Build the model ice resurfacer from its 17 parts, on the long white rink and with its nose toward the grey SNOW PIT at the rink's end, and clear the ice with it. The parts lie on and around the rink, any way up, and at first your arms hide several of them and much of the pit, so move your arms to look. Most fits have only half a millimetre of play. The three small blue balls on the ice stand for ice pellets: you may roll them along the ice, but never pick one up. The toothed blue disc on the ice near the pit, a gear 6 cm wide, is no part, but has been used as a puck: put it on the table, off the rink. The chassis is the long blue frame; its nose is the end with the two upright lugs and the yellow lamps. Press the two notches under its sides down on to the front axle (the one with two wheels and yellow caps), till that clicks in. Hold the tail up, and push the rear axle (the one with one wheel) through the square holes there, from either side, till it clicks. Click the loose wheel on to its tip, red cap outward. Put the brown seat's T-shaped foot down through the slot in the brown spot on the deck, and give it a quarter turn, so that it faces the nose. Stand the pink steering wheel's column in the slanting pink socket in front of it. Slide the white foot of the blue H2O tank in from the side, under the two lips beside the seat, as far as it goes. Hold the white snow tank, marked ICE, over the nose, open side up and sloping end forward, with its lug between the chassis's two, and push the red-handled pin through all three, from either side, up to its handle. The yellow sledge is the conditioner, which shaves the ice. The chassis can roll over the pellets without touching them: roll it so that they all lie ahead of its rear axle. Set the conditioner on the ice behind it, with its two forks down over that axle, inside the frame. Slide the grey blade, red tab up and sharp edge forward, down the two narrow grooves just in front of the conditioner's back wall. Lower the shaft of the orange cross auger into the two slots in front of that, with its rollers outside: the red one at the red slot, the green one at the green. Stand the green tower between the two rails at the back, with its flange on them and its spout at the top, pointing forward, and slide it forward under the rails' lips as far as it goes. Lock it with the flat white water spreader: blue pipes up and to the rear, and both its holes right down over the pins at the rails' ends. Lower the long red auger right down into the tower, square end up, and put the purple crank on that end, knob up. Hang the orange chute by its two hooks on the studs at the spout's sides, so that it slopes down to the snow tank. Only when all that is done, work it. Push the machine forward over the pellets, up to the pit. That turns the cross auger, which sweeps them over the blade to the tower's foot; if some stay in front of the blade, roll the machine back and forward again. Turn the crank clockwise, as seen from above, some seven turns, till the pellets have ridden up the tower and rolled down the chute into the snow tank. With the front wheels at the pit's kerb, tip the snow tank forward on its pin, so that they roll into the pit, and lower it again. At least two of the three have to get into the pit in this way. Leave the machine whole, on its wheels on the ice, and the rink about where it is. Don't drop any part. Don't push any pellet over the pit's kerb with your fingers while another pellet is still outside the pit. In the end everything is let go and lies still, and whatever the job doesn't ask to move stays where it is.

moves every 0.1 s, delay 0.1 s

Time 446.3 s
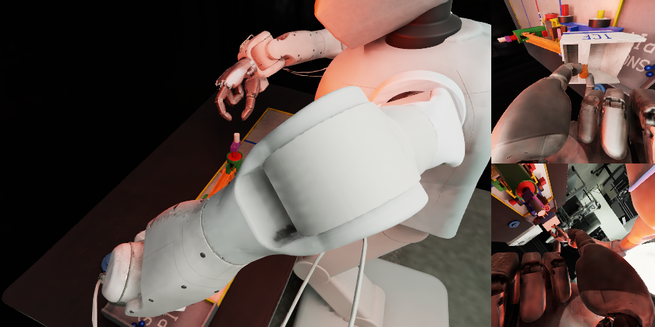C543 R495621424507564424600499509024e583607511 L459653342533583545414546478014e521549305

L503499507490501504490
L505501511486500506490
L502500508491500505490e495483523
L502500507492500504490e493484527
L504501509488501505490
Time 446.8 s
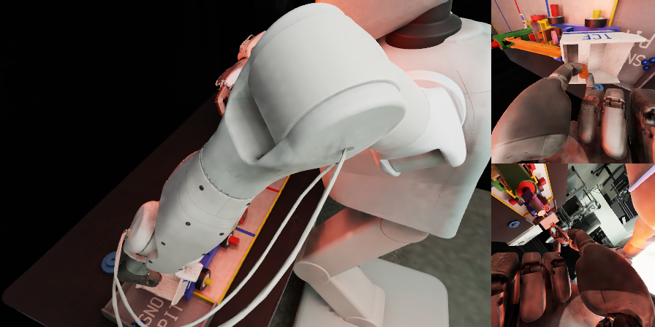C543 R495621424507564424600499509024e583607511 L460653345527591530411536472014e518539317

L503501508489501505490
L503502507491500504490
L502502507491500504490e495492526
L502502507492500504490e494492529
L502502506493500504490
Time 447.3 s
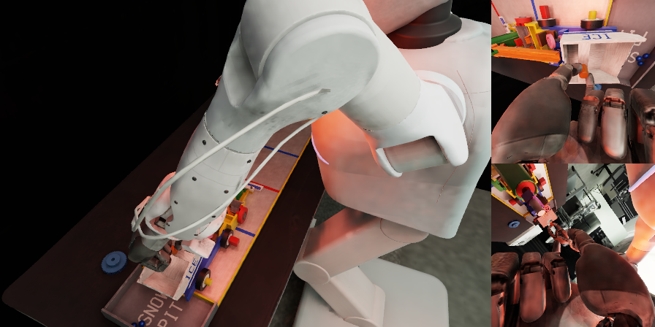C543 R495621424507564424600499509024e583607511 L462655350519598511408522466014e516533330

L502502505493500503490
L502502505494500503490
L501502504494500503490
L501502504495500502490e497499518
L501502504495500502490e497499518
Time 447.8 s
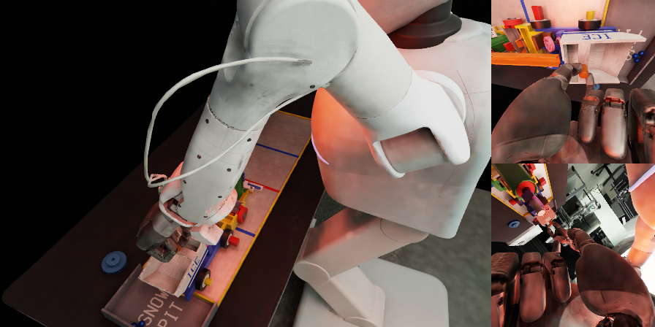C543 R495621424507564424600499509024e583607511 L463656352514599501408513464014e514532339

L501501503495501502490
L501501502497500501490
L500501502497500502490
L501502503497500502490
L501502503496500502490
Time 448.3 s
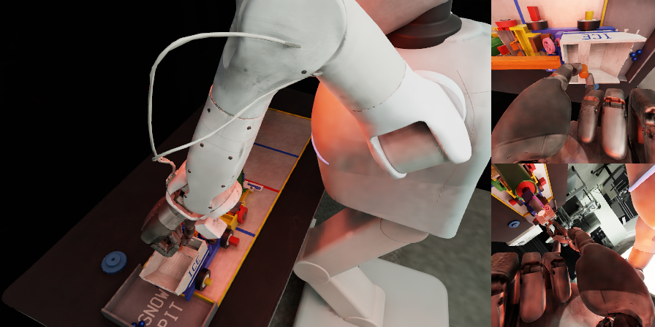C543 R495621424507564424600499509024e583607511 L464657353511599494407508464014e513531346

L501502503496500502490e498501516
L501502503496500502490e499501518
L501502503496500502490
L501502503496500502490
L501502502496500501490
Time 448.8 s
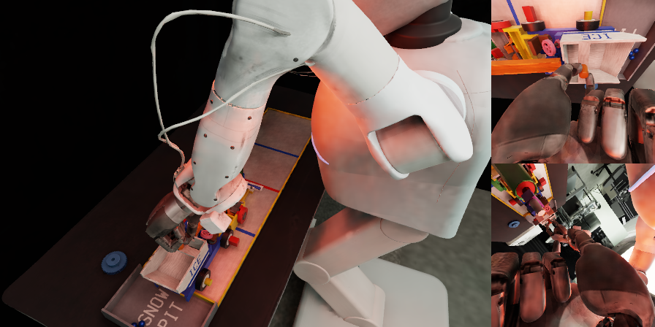C543 R495621424507564424600499509024e583607511 L465658355508599486407502464014e513532354

L500501502
Le500501511
Le501500509
hold
hold
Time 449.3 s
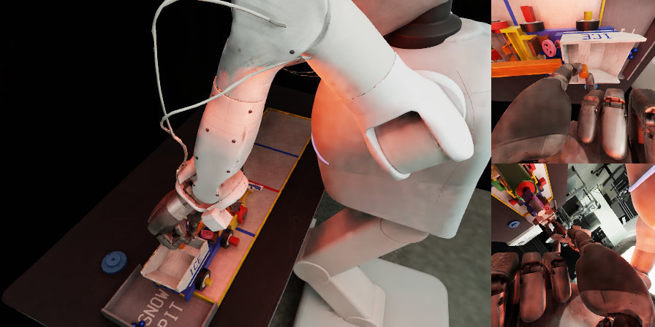C543 R495621424507564424600499509024e583607511 L465658355508598484407501463014e513532358

hold
hold
hold
L500500500499500501516
L500500500499500501516
L500500500500500500513
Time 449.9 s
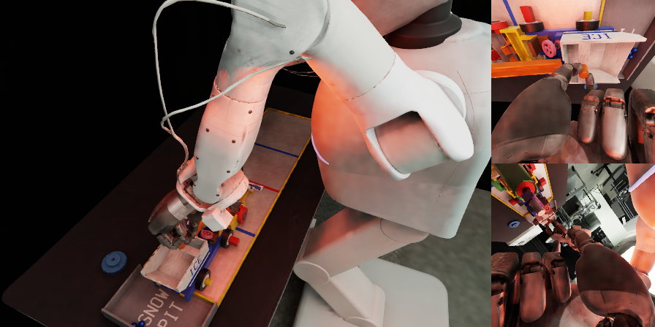C543 R495621424507564424600499509025e583607511 L465658355507598484407501463023e513532358

hold
hold
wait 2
L499488502
L498475504
L498483502
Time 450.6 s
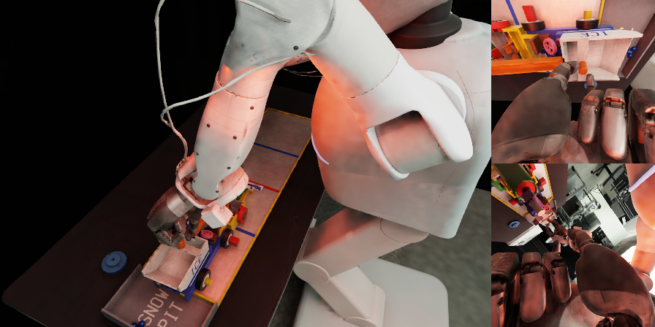C543 R495621424507564424600499509025e583607511 L465653356507598484407501463025e514530358

L500496500
hold
hold
hold
L497500501500503500500e500500500
L490498502500509501500e499501502
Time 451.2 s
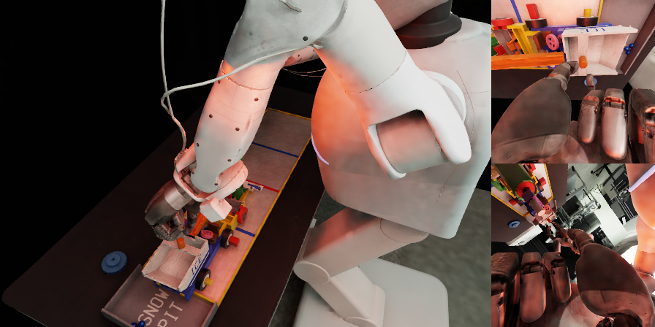C543 R495621424507564424600499509025e583607511 L464652357507598484406501465025e517528358

L483495503499516502500e499501503
L479492503498523501500e499501504
L480491500496529500500e499502505
L484491495493532497500e499502506
L489492490490533494500e499502506
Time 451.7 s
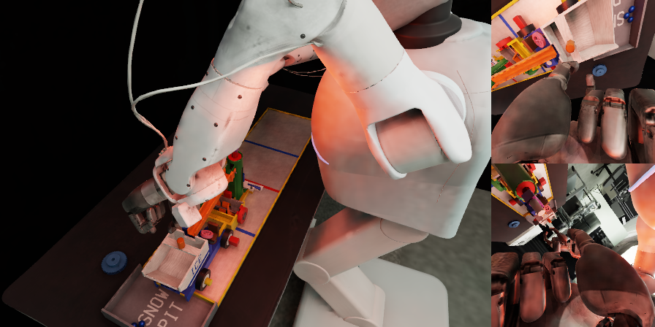C543 R495621424507564424600499509025e583607511 L454648357498597477401501512025e516529360

L495492483488533492500e499502506
L501492476486530490500e499502506
L504491471486526489500e499502505
L505490471487521489500e499502505
L505491476489515492500e500501504
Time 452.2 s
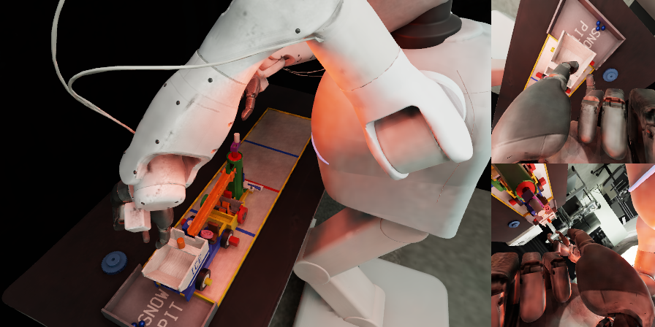C543 R495621424507564424600499509025e583607511 L455643344498589455423527557025e516530362

L503494485493508495500e500500502
L501498494497503498500e500500501
hold
hold
hold
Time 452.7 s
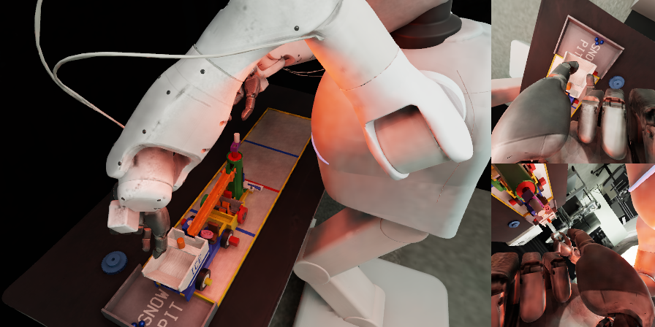C543 R495621424507564424600499509025e583607511 L455641340498586449428534561025e516530363

hold
hold
hold
hold
hold
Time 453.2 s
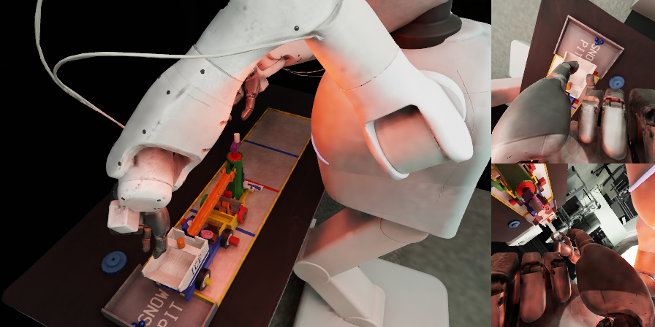C543 R495621424507564424600499509025e583607511 L455641340498586449428534561025e516530363

hold
hold
hold
hold
hold
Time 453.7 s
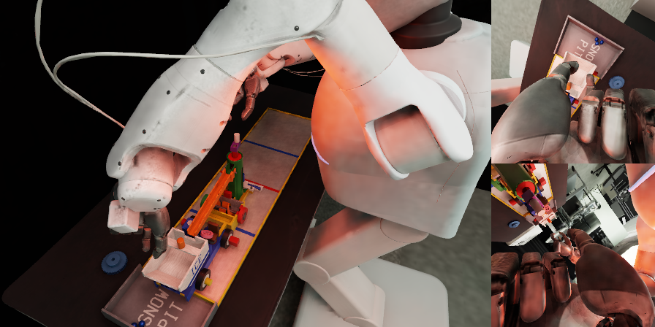C543 R495621424507564424600499509025e583607511 L455641340498586449428534561025e516530363

done
